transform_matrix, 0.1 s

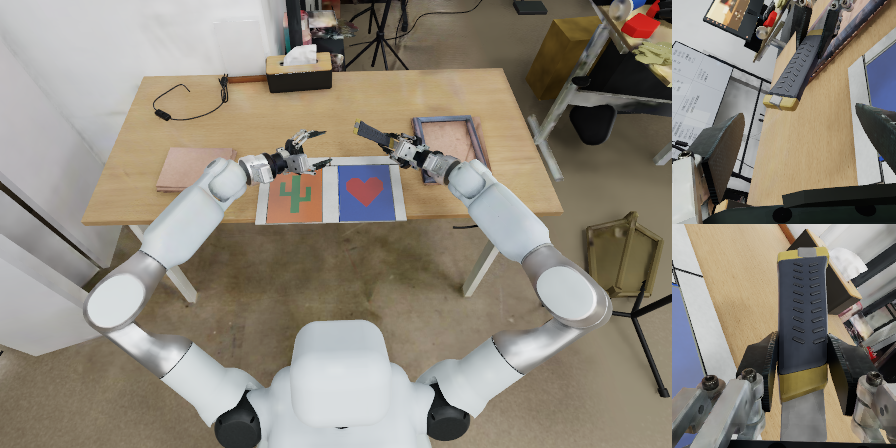R 691 -159 111, 76 60 -23, 56 -45 70, 32. L 632 7 153, 51 -84 -17, -53 -15 -84, 72. Camera -101 4 886, 55 -1 -84, -4 -100 -2
right matrix: -0.315 0.563 0.764 0.691 0.662 -0.447 0.602 -0.159 0.680 0.695 -0.231 0.111; gripper: 0.032
left matrix: -0.678 -0.528 0.511 0.632 -0.518 -0.150 -0.842 0.007 0.521 -0.836 -0.172 0.153; gripper: 0.072

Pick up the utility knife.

right matrix: -0.574 0.441 0.690 0.670 0.670 -0.231 0.706 -0.144 0.471 0.867 -0.163 0.127; gripper: 0.000
left matrix: -0.787 -0.388 0.480 0.633 -0.505 -0.040 -0.862 0.007 0.354 -0.921 -0.164 0.154; gripper: 0.071
